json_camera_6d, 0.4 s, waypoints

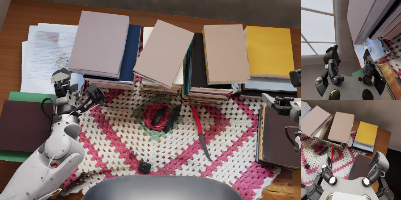R 365 -29 739, -16 -57 81, 98 -21 4, 121. L -264 -69 877, -11 -86 51, 23 47 85, 74. Camera 1001, 0 -29 -96
{"right": {"position": [0.365, -0.029, 0.739], "rotation": [-0.145, -0.794, -0.590, 0.976, -0.211, 0.045], "gripper": 0.121}, "left": {"position": [-0.264, -0.069, 0.877], "rotation": [0.966, -0.211, -0.150, 0.235, 0.472, 0.850], "gripper": 0.074}}

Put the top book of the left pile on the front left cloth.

{"right": {"position": [0.365, -0.029, 0.739], "rotation": [-0.145, -0.794, -0.590, 0.976, -0.211, 0.045], "gripper": 0.121}, "left": {"position": [-0.251, -0.064, 0.911], "rotation": [0.994, -0.104, 0.034, 0.013, 0.424, 0.905], "gripper": 0.073}}
